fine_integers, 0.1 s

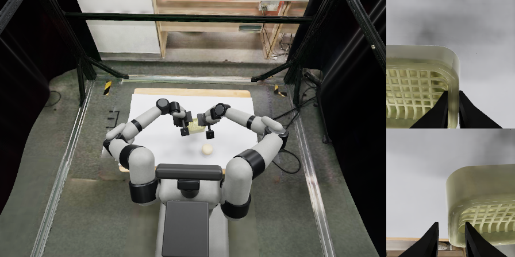R 468 -50 108, 33 14 -93, -22 97 7, 24. L 441 63 102, 2 -8 -100, -20 98 -8, 9. Camera -193 -22 1206, 49 3 -87, 4 -100 -1
46751,-5049,10816,-2946,27747,1475,2393,44130,6276,10242,-3222,31100,-1210,939

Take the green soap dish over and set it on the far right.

46742,-4960,10647,-2940,27758,1488,0,44134,6281,10244,-3222,31099,-1206,0
